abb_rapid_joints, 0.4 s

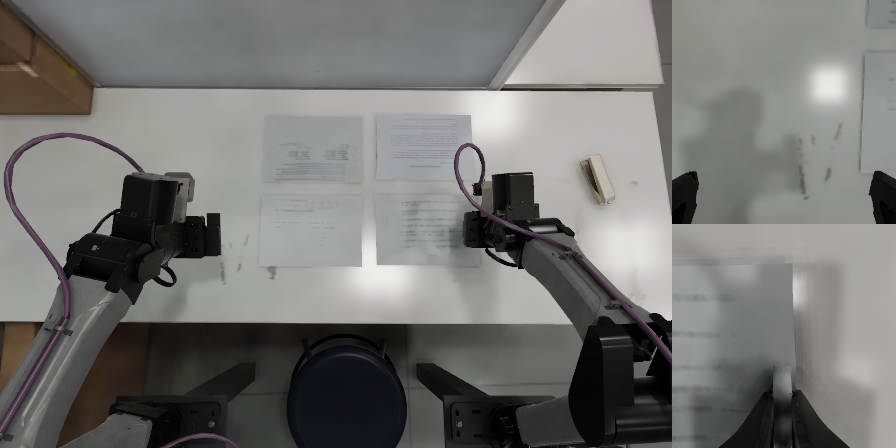R joints 4 108 58 -25 0 4, 366 -288 22, 26 1 -97, -1 -100 -1, 8. L joints -12 88 66 -48 -4 -11, 339 252 151, 35 1 -94, 0 -100 -1, 89. Camera 203 -3 871, 19 0 -98, 0 -100 0
T_ROB_R: MoveAbsJ [3.6,107.8,58.0,-25.3,0.4,4.0], vmax, fine, tool0;
T_ROB_R: g_MoveTo 8.2;
T_ROB_L: MoveAbsJ [-11.8,88.2,65.8,-47.5,-4.4,-10.8], vmax, fine, tool0;
T_ROB_L: g_MoveTo 88.5;

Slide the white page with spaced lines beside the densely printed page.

T_ROB_R: MoveAbsJ [3.6,106.3,58.4,-26.6,1.0,3.8], vmax, fine, tool0;
T_ROB_R: g_MoveTo 48.5;
T_ROB_L: g_MoveTo 89.1;
